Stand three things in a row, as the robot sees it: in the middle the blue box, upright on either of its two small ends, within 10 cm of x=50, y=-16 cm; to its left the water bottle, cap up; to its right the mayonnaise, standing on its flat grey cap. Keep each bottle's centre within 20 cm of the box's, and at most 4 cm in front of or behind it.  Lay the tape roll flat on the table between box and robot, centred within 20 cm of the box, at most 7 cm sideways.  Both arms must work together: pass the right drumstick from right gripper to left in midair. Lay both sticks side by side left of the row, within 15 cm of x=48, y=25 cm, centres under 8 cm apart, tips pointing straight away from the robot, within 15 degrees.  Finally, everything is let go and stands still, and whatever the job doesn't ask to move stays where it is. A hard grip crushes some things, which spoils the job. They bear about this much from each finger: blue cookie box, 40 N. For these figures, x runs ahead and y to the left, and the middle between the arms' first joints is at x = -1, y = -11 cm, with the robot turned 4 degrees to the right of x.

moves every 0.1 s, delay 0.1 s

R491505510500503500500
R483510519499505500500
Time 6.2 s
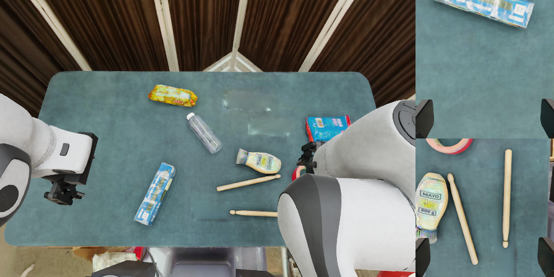C568 R556633282502600503496503400085e549550163 L429636287500600498493498400085e423551169

R474515529498508499500
R467519536497510499500
R463521540497511500500
R471517532497509501500
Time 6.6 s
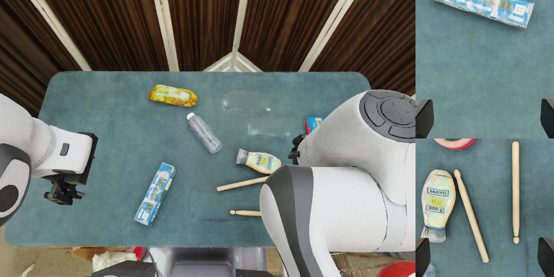C568 R550636289504600502489503401085e548548170 L429636287500600498493498400085e423551169

R472517532497510501500
R472517534497511501500
R468518537497513500500
R473515530497510500500
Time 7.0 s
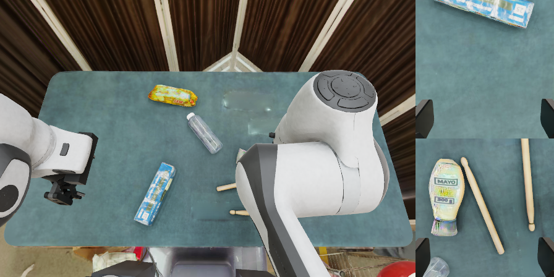C568 R543640297505600500480501402085e547544182 L429636287500600498493498400085e423551169

R471517532497510500500
R471518534497512500500
R468519538498513500500
R475516530498510500500
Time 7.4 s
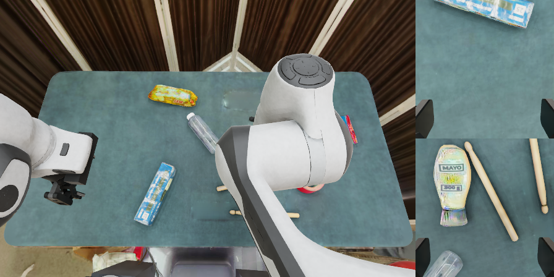C568 R535644305506600497471499404085e546543194 L429636287500600498493498400085e423551169

R475518532498511499500
R475519534498512498500
R472520538498513497500
R478516532498510498500
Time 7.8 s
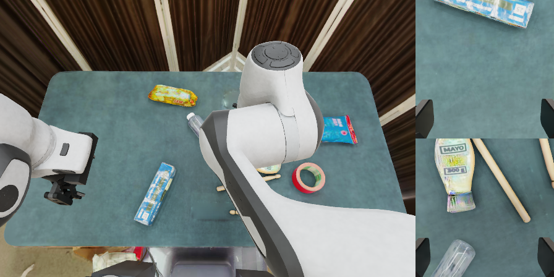C568 R527648313505600495461498408085e546543205 L429636287500600498493498400085e423551169

R477518533498511497500
R476519535498512497500
R472520538498513496500
R476517530498510497500
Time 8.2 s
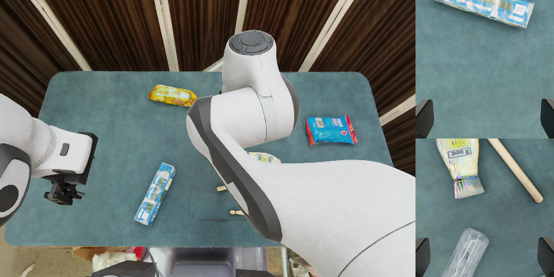C568 R520652321506600494452498413085e545545217 L429636287500600498493498400085e423551169

R475518531497510497500
R475519532496511496500
R472520535496513496500
R478517528497510496500
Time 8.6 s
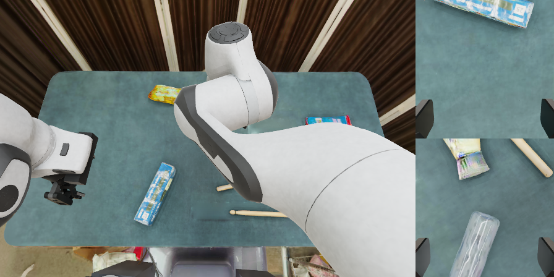C568 R513657329507599492443497418085e544549229 L429636287500600498493498400085e423551169

R477519530497510496500
R476520531497511496500
R473522535497513495500
R479518528497510496500
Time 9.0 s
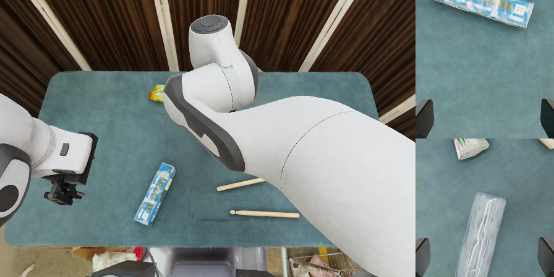C568 R506661337508599490435497424085e542554239 L429636287500600498493498400085e423551169

R478521530497510496500
R478523532497510495500
R476525536497511495500
R481521529498509495500
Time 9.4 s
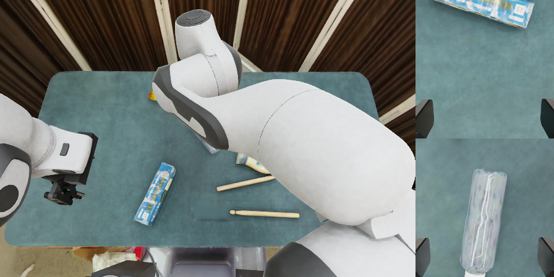C568 R499666344509599487429497430085e539562249 L429636287500600498493498400085e423551169

R480525529498509495500
R480529529498510495500
R480530530498510495500
R483527526498508496500
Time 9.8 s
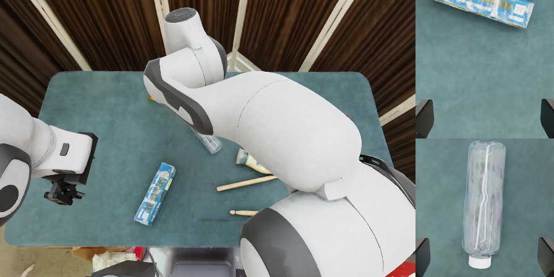C568 R493672351509598485423498436085e535571257 L429636287500600498493498400085e423551169

R490528518499506496500
R497527511499504496500
R502525505499503496500
R503522503500503497500
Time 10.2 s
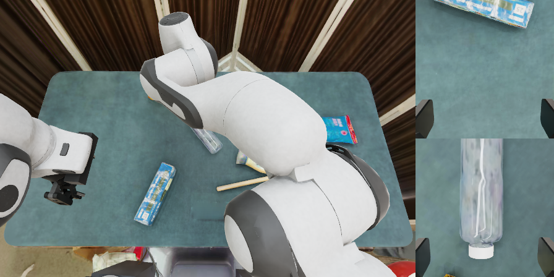C568 R490680354510598483421498439085e533578262 L429636287500600498493498400085e423551169

R503519503501502497500
R502517504501502497500
R501515504501502498500
R500515503502502498500
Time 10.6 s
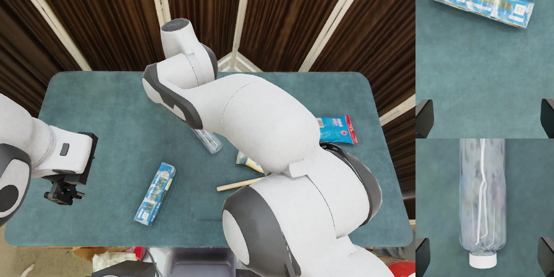C568 R491684354511598482420497440085e532580264 L429636287500600498493498400085e423551169

R500515504502501498500
R501515503502501498500
R501513502
R501510502
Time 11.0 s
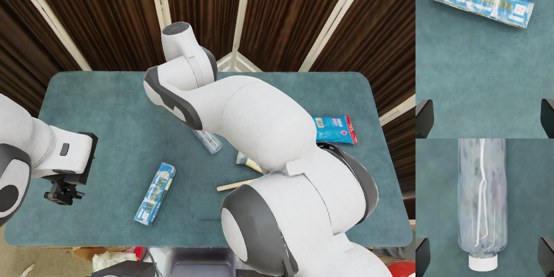C568 R491686354510598482420497440085e532581264 L429636287500600498493498400085e423551169

R502508502502501498500
R502506502502501498500
R501506501
R501504500
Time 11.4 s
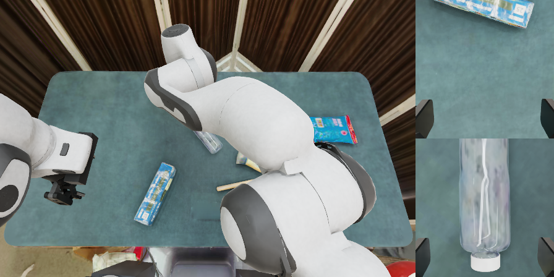C568 R491688355511598483419499441085e532581265 L429636287500600498493498400085e423551169

R501503500
hold
hold
hold
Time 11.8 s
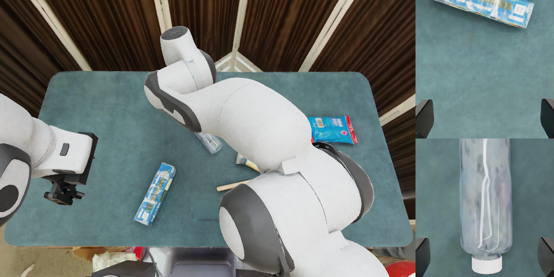C568 R491689355512598484419500441085e531582265 L429636287500600498493498400085e423551169

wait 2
R500507497
R501516494499499500500
R502524492
R503530492499498500500
R504531494
R504530495
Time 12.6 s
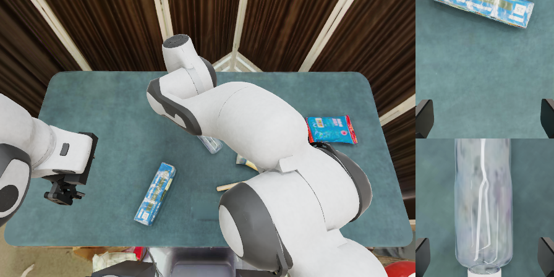C568 R492696353512598483420500440085e531583266 L429636287500600498493498400085e423551169

R503525496
R503521497
R502516498
R501512499
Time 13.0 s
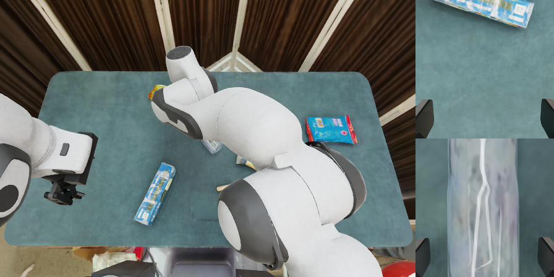C568 R493704351512598483420499440085e531585267 L429636287500600498493498400085e423551169

R501507500
R500503500
hold
hold
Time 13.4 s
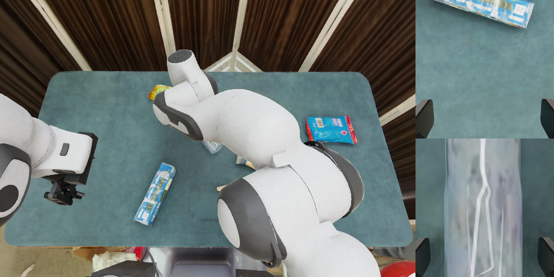C568 R493705351512598483420499440085e531586267 L429636287500600498493498400085e423551169

R500501500501499500460
R500501500501499500460
R500500500500499500460
R501500499500500500460
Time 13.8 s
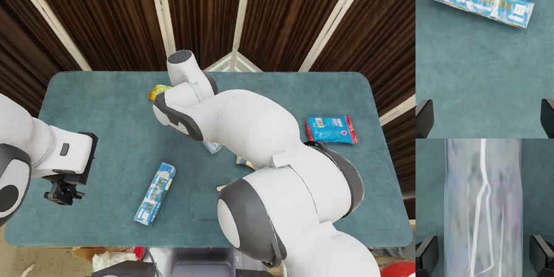C568 R493706351512598483420500440063e531586267 L429636287500600498493498400085e423551169

R501499500500500500460
R501499500500500500460
R501499500500500500460
R501499500500500500460
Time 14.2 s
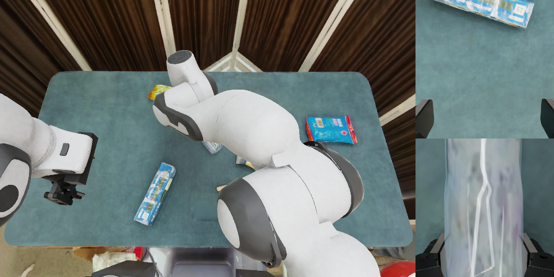C568 R493706351512598484420500440052e531586267 L429636287500600498493498400085e423551169

R501499500500500500460
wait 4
R500494499
R499488499
R499474499
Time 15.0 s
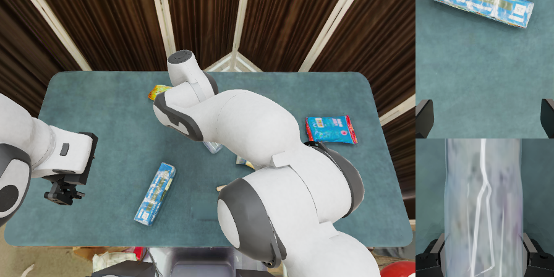C568 R493705352512598484420500440052e531585267 L429636287500600498493498400085e423551169

R499461498
R500446496
R500435494
R499449492
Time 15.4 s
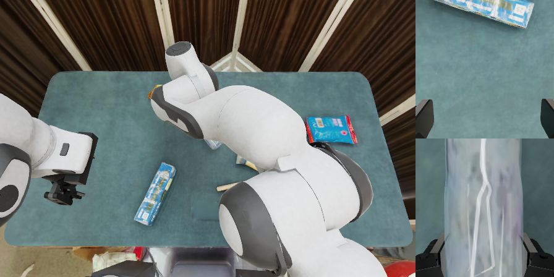C568 R494694354513598486420502440052e532581264 L429636287500600498493498400085e423551169

R497467490497499501490
R496486489496499502490
R496499489495500502490
R496503490495500502490
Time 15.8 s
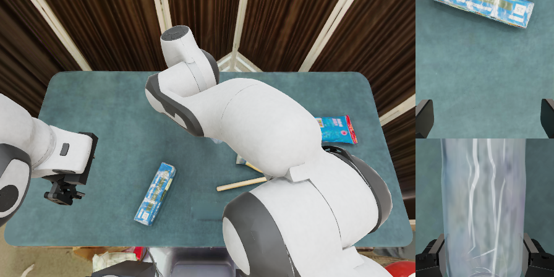C568 R494685353514598487421504439053e532576261 L429636287500600498493498400085e423551169

R496501492496500502490
R496500495497500502490
R497499498
R498499500
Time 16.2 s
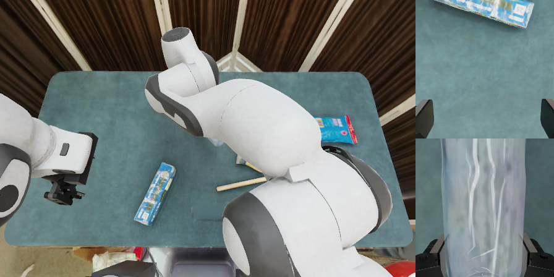C568 R493686351513598484420501439052e532576261 L429636287500600498493498400085e423551169

R499499501
R499499502
R500499503
R500499503
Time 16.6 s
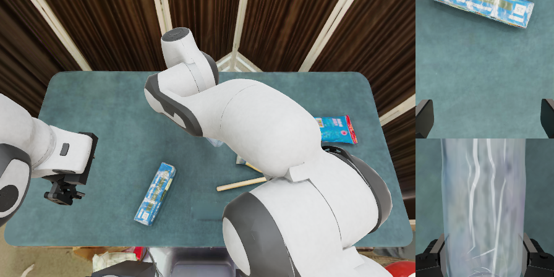C568 R493685351513598483421500439052e532576261 L429636287500600498493498400085e423551169

R500500503
hold
hold
R499502501
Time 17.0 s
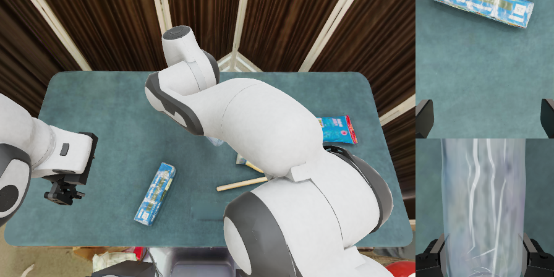C568 R493685351512598483420500439052e532576261 L429636287500600498493498400085e423551169

hold
hold
hold
hold
hold
